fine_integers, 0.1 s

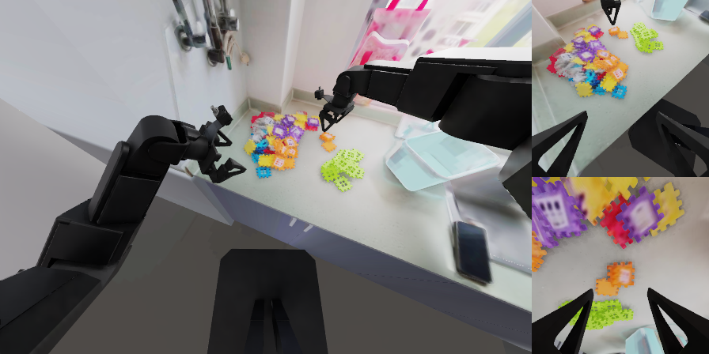R 710 -240 70, -3 -2 -100, 66 -75 0, 77. L 469 107 164, 33 -63 -70, -89 -46 0, 99. Base. Camera 218 23 482, 51 0 -86, 1 -100 1
70960,-24015,7023,29272,11101,-582,7744,46880,10728,16425,22044,-13343,9291,9902,0,0,0

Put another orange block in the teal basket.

70916,-23900,6757,29273,11096,-631,7802,46882,10721,16427,22046,-13338,9290,9902,-18,-6,0
